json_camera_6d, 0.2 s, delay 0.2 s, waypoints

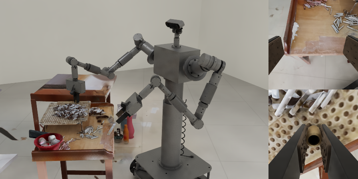R -430 84 2024, -1 94 35, -86 -19 48, 14. L -88 162 1555, -70 68 19, -7 -34 94, 78. Base. Camera 872, 0 -94 -34
{"right": {"position": [-0.430, 0.084, 2.024], "rotation": [-0.516, 0.291, -0.806, -0.857, -0.185, 0.482], "gripper": 0.014}, "left": {"position": [-0.088, 0.162, 1.555], "rotation": [-0.707, -0.648, -0.283, -0.067, -0.336, 0.939], "gripper": 0.078}, "base": [0.000, 0.000, 0.000]}

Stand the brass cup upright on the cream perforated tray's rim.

{"right": {"position": [-0.420, 0.070, 2.018], "rotation": [-0.516, 0.292, -0.805, -0.856, -0.185, 0.482], "gripper": 0.028}, "left": {"position": [-0.088, 0.162, 1.555], "rotation": [-0.707, -0.646, -0.287, -0.074, -0.336, 0.939], "gripper": 0.078}, "base": [0.000, 0.000, -0.001]}
